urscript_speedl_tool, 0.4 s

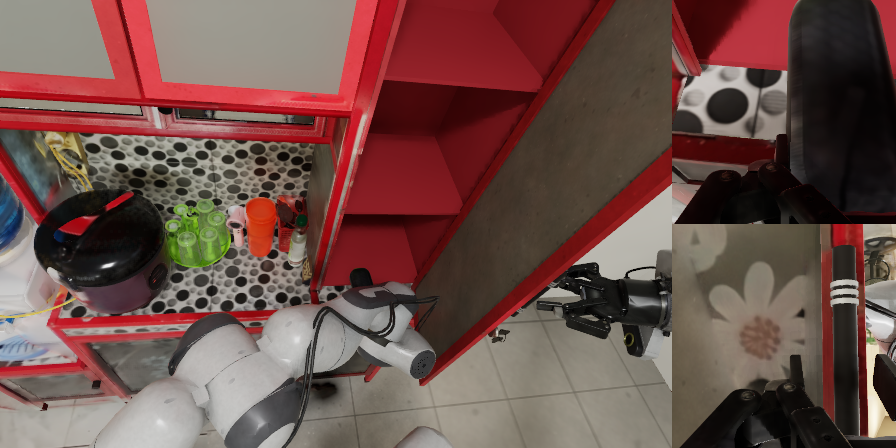R 468 553 327, -87 42 25, -27 0 -96, 46. L 271 1030 520, -16 67 72, 98 0 22, 65. Camera 1095, 13 78 61, 99 -17 0

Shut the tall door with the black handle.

speedl(in_tool([-0.033, 0.016, 0.066, 0.16, 0.00, 0.07]), a=5) # right
rq_move(122) # right
speedl(in_tool([-0.039, -0.089, -0.070, -0.02, -0.07, 0.01]), a=5) # left
rq_move(184) # left
